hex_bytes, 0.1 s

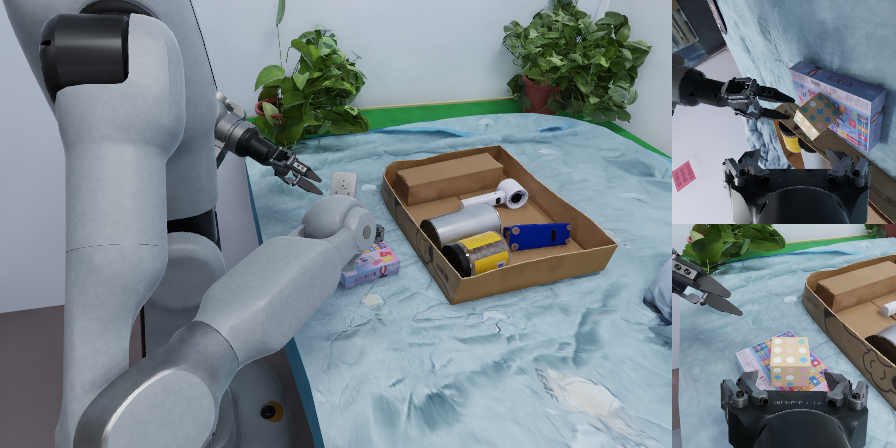R 37 584 761, 12 61 78, 99 0 -15, 85. L -29 528 837, 84 34 -43, 1 77 64, 86. Camera 679, 0 60 80, 100 -1 0

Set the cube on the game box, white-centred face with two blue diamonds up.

7E88057EA8027D08022887FC8047FE800800800280
